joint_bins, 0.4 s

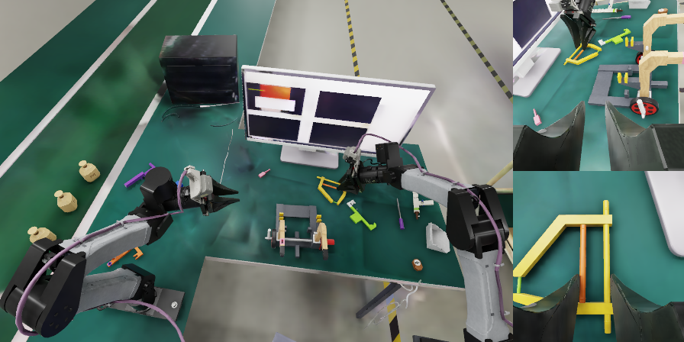R joints 22 140 103 -11 -45 -36, 490 -114 21, 17 83 -54, 97 -23 -5, 30. L joints -15 64 22 40 55 14, 260 212 212, 35 -94 -2, -92 -33 -22, 19. Camera -141 80 869, 60 11 -79, 18 -98 0

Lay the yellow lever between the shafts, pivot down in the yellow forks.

124 82 59 146 126 124 0 128 128 128 128 128 128 55
